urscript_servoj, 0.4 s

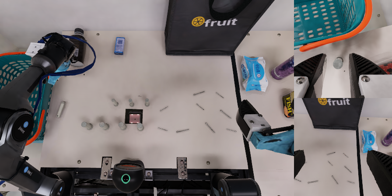R joints 1 40 -68 0 71 0, 199 -282 332, 77 2 -64, 4 -100 2, 96. L joints -11 116 -83 34 63 -101, 419 337 52, 14 48 -87, 97 -26 2, 33. Camera 107 -24 691, 29 1 -96, 1 -100 -1
servoj([0.0101, 0.6988, -1.1782, -0.0075, 1.2470, -0.0086]) # right
rq_move(0) # right
servoj([-0.1884, 2.0196, -1.4554, 0.5891, 1.0948, -1.7545]) # left
rq_move(167) # left

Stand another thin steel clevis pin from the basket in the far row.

servoj([-0.1884, 2.0196, -1.4554, 0.5875, 1.0941, -1.7544]) # left
rq_move(255) # left
